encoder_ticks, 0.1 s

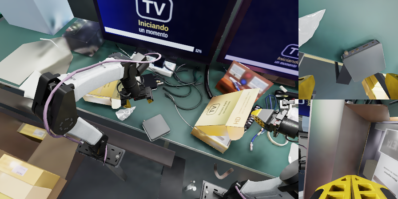R joints -30 90 64 -68 -67 -22, 297 -278 202, 44 81 -39, 8 -46 -88, 0. L joints -17 80 61 -66 11 -45, 229 178 134, 3 -21 -98, 46 -86 20, 84. Camera -123 -3 750, 52 20 -83, 35 -94 0
1705,3076,2773,1275,1285,1801,0,1857,2963,2745,1301,2173,1537,84

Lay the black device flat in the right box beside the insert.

1792,2997,2727,1506,1297,2061,0,1918,2899,2761,1276,2167,1741,84
